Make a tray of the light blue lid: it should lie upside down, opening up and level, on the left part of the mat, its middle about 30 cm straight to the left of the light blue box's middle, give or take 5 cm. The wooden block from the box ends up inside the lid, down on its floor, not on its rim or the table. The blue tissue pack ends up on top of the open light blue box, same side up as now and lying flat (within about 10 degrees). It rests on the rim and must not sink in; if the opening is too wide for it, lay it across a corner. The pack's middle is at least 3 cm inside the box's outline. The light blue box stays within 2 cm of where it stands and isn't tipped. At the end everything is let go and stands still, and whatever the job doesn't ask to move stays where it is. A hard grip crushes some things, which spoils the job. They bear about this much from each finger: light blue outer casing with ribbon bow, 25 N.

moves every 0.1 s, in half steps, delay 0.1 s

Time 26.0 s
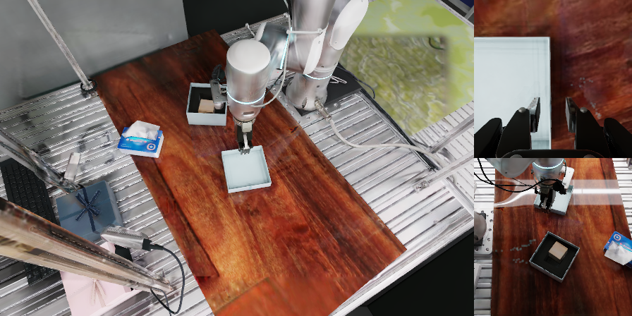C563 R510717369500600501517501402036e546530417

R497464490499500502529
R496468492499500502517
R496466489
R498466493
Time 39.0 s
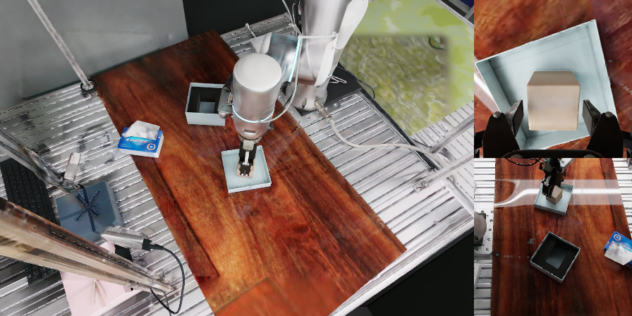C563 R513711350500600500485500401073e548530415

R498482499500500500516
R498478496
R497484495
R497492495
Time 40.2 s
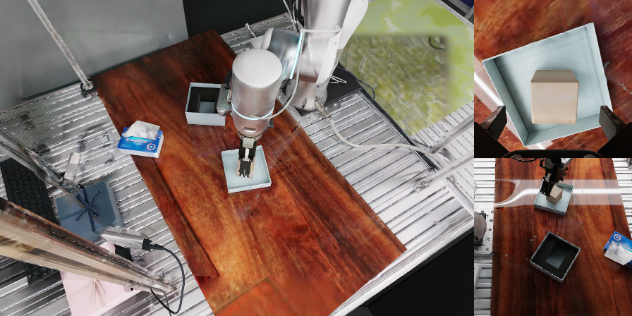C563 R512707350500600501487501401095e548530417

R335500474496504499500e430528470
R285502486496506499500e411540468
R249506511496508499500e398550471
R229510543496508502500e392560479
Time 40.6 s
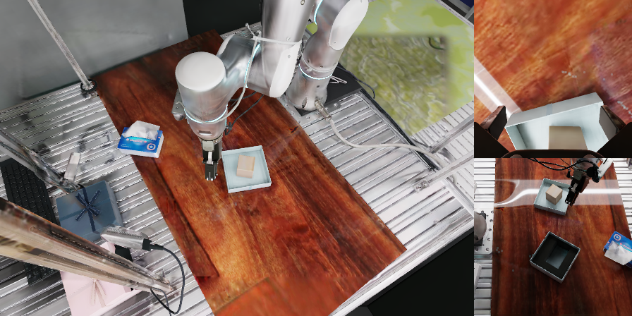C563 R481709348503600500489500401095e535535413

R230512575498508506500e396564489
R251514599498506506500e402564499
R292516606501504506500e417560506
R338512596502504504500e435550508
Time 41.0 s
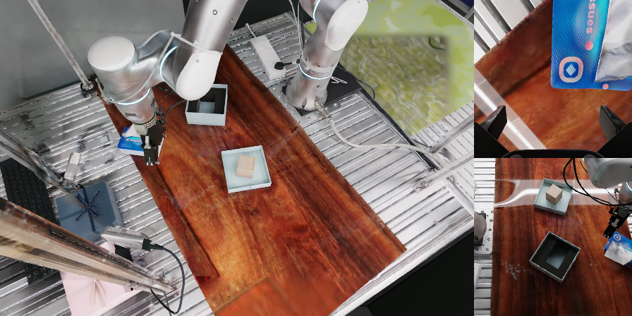C563 R435712364501600500489500401095e517546411

R399506560e459534506
R453500521e483514502
R486498499
R498500496
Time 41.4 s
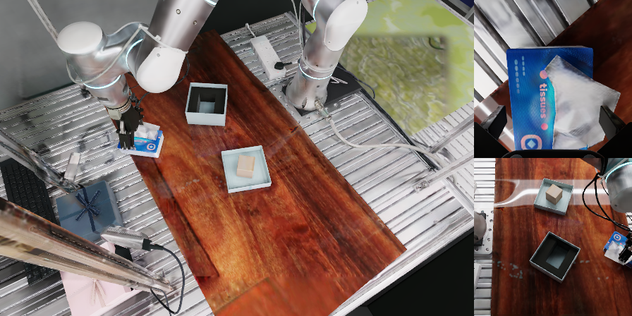C563 R417714376500600500487500401095e509553412

hold
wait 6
R503508500
R502516501
R503524502
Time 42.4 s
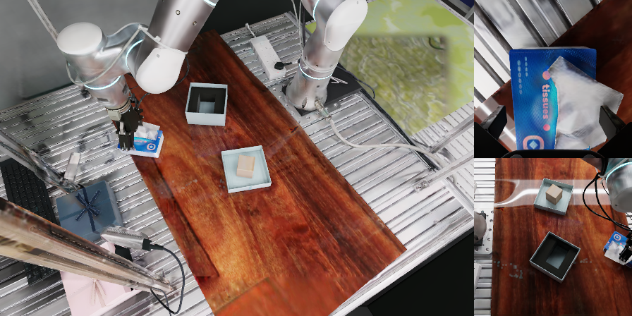C563 R417714375500600500488500401095e509553411

R503526505
R503524505
R501522506
R499522504
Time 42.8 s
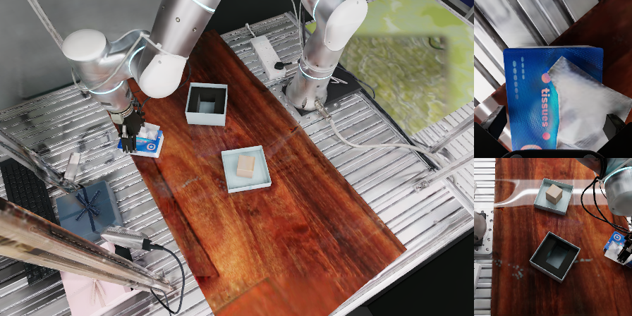C563 R418719375500600500488500401095e507555411

R499522504
R499522504
R499520504
R499516504
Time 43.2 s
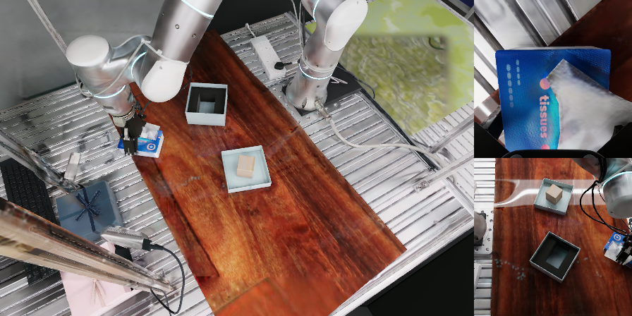C563 R418723375500600500488500401095e505557410

R499512504
R498504503502500501489
R498496503502500501489
R499492502500502500489
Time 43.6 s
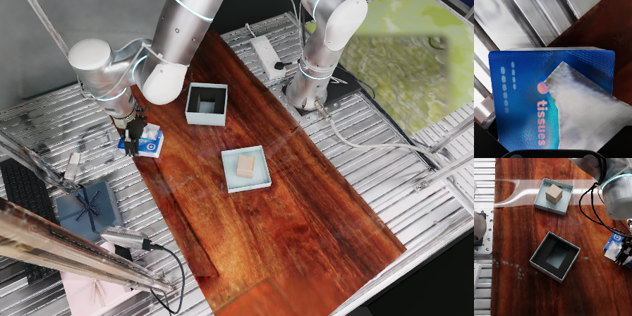C563 R418725375500600500488500401090e504558409

R499492502
R499486502
R496478502
R494470501
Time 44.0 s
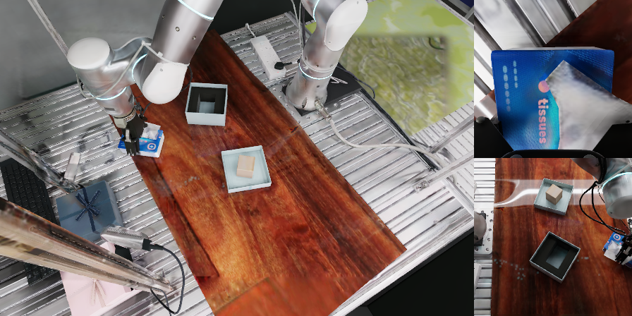C563 R418723375501600500488501401084e505557409

R496470502
R494468501
R494466501
R494466501
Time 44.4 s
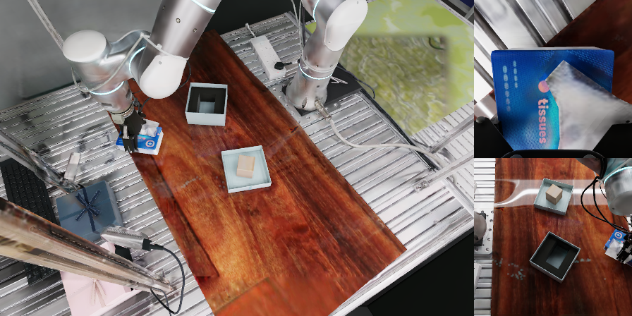C563 R418718375501600501487501401084e507554410

R494464501
R494478501
R494488501
R499496502
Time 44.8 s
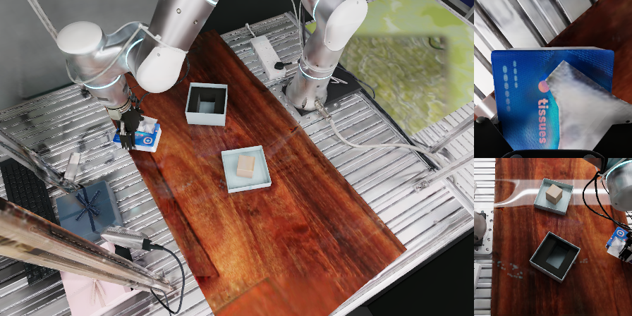C563 R418713375500600500487500401084e510552412

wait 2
R508494509499504502500e509490505
R535480527499516502500e529470518
R572464554500532500500e558444536
R608454580501544498500e587426551
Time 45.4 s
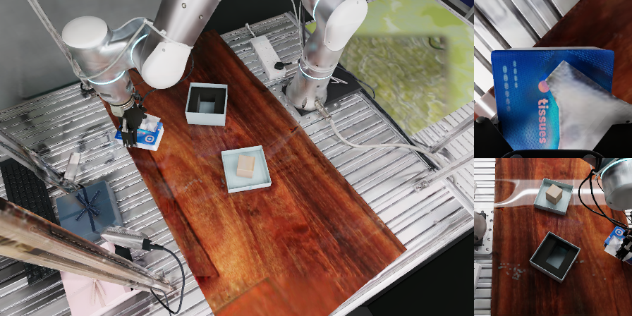C563 R422710378499600499479499402084e514548414

R639454595501550498500e609420558
R661462606501552498500e626424563
R670476611501552496500e630434562
R662488605502546497500e622450553
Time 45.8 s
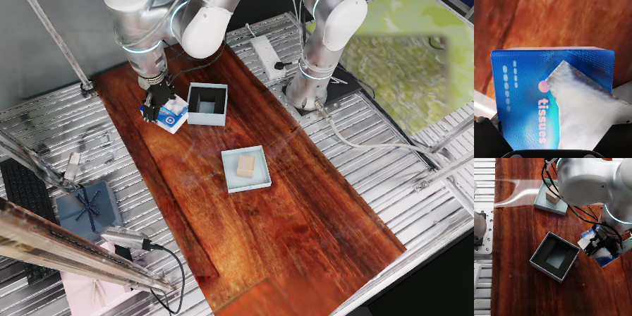C563 R446701394499600499444498417084e534534425

R631496586502536497500e600466541
R591500556502520497500e566480526
R542502528501510498500e530492511
R511500506
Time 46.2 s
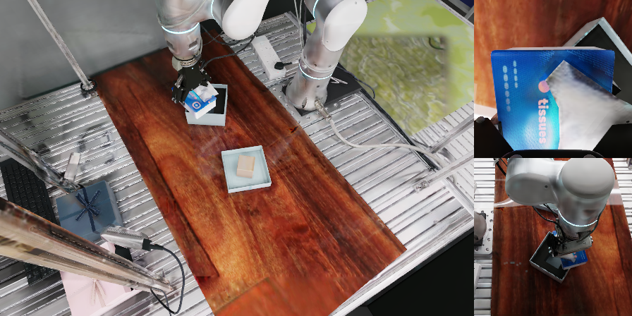C563 R467699408500600500427500432084e550528432

hold
hold
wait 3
R502508501
R502516501
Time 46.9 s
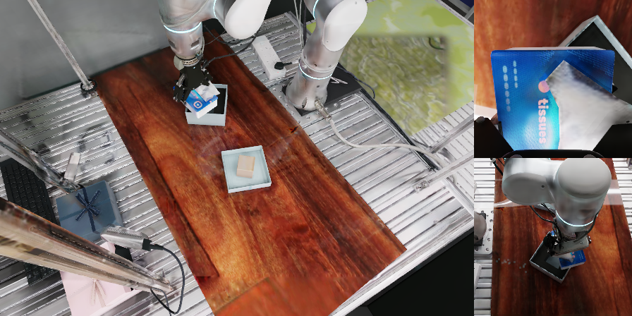C563 R467699408500600500426500433084e551528432

R508522503
R508522503
R506520502
R503520502
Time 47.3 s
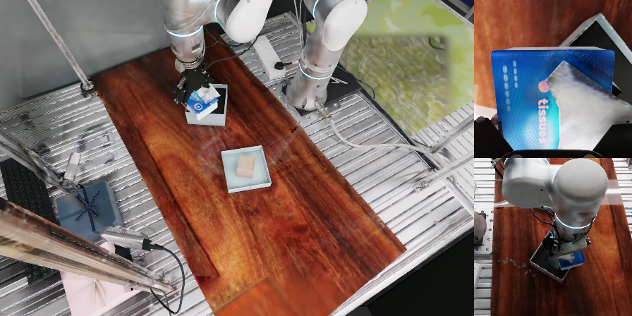C563 R468703408500600500426500433084e549528431

R502516501
R502512501
R500506500
R498504499
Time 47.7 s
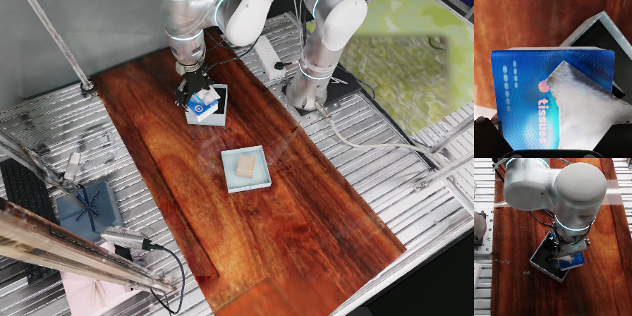C563 R468705409500600500426500433084e546529430

R498502499500498500511
R498500499500498500511
R497494500500500500511
R497488500
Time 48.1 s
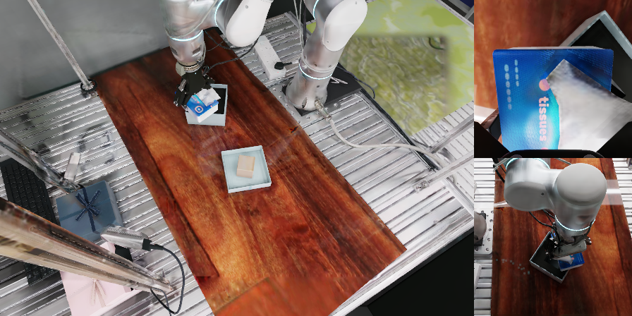C563 R468705409500600500426500432095e546529430

R498480499
R498474499
R498472499
R497470498
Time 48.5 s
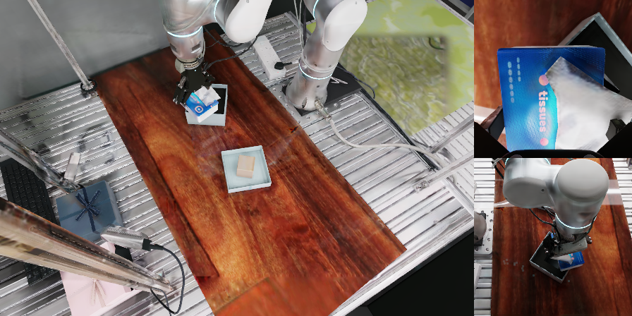C563 R468702409500600500426501433095e549528431

R497480498
R497490498
R500498500
hold
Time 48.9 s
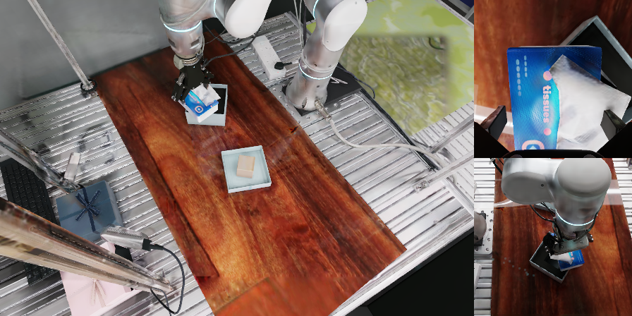C563 R468699408500600500426500433095e553527433

hold
R502486504e516496505
R507448513e555490518
R511404521e601486534
R513378523e628488545
R515382517498500506500e623496541
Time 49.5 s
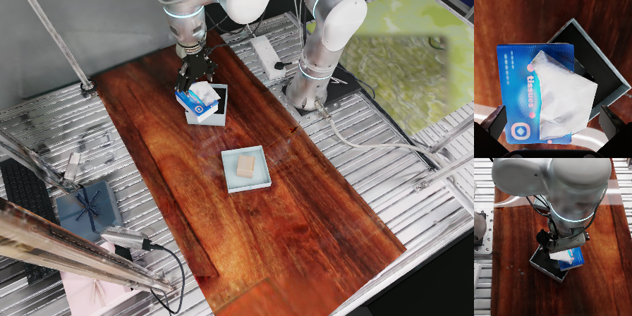C563 R472688413502600501426502433095e564526436

R511416509e589502529
R503460502e540502514
R500490503
hold
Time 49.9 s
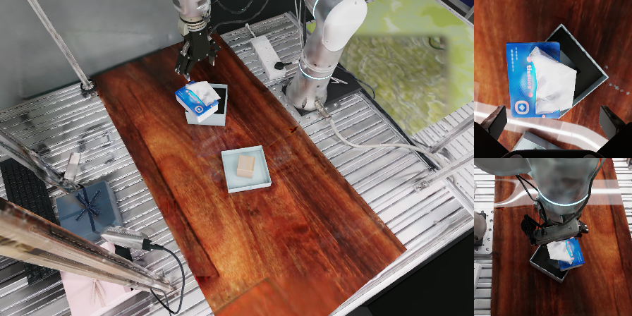C563 R474674414500600500426500433095e579525441

hold
hold
hold
hold
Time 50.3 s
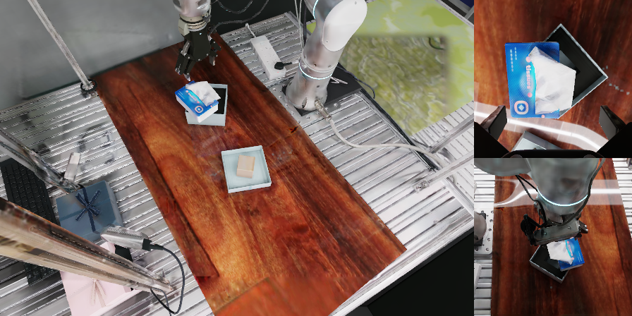C563 R474674414500600500426500433095e580525441

hold
hold
hold
hold
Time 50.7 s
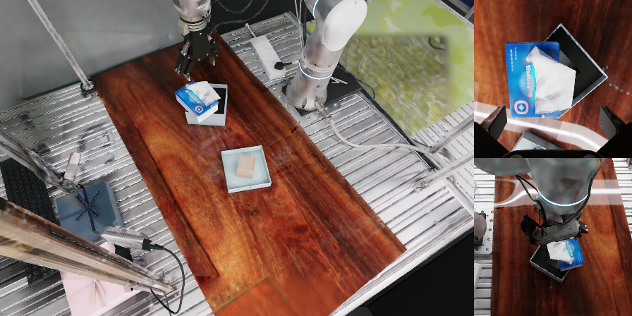C563 R474674414500600500426500432095e580525441

hold
hold
hold
hold
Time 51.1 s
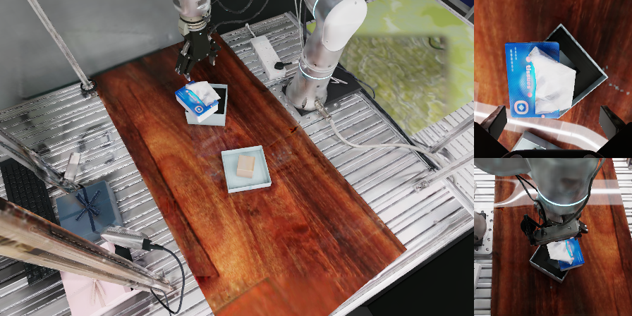C563 R474674414500600500426500432095e580525441

done
